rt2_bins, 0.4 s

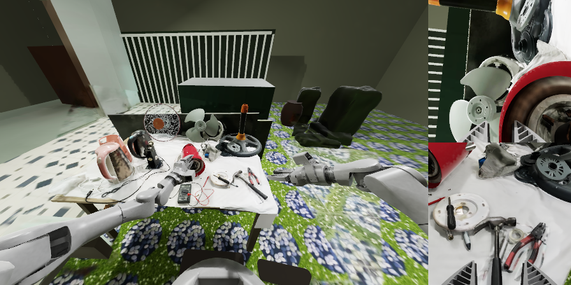R 535 -286 197, 60 47 -65, 61 -79 0, 43. L 715 170 161, 95 -29 -15, -17 -6 -98, 22. Base. Camera 48 25 711, 84 0 -54, 0 -100 0

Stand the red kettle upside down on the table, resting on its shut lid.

0 128 128 128 128 128 128 161 131 127 127 128 128 128 209 128 128 128
